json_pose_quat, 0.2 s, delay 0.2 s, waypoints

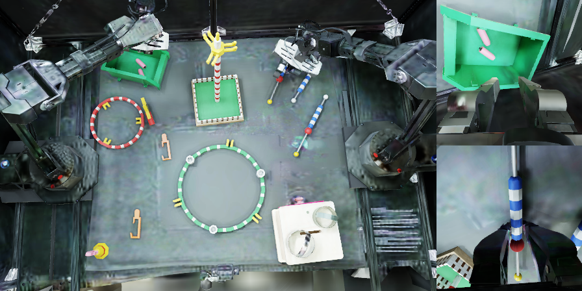R 293 -216 23, 7 25 -97, -43 -86 -26, 13. L 331 244 132, 27 40 -87, -1 91 42, 25. Camera -165 19 1052, 21 -1 -98, -4 -100 0
{"right": {"position": [0.293, -0.216, 0.023], "rotation": [0.131, -0.965, 0.226, -0.008], "gripper": 0.013}, "left": {"position": [0.331, 0.244, 0.132], "rotation": [0.134, 0.023, 0.968, 0.212], "gripper": 0.025}}

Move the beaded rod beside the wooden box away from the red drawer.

{"right": {"position": [0.292, -0.217, 0.024], "rotation": [0.131, -0.965, 0.227, -0.008], "gripper": 0.029}, "left": {"position": [0.330, 0.245, 0.131], "gripper": 0.027}}
